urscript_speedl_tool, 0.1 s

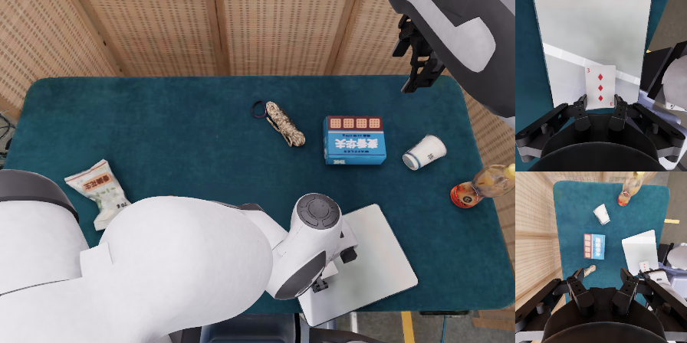R 257 478 393, -3 100 -1, 3 -1 -100, 74. L 108 820 71, 6 98 -20, 33 -21 -92, 52. Camera 868, -2 93 38, 100 2 0

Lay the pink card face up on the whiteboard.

speedl(in_tool([-0.004, 0.001, 0.000, 0.00, 0.00, 0.00]), a=5) # right
rq_move(32) # right
speedl(in_tool([-0.001, -0.004, 0.028, 0.00, 0.00, 0.00]), a=5) # left
rq_move(218) # left
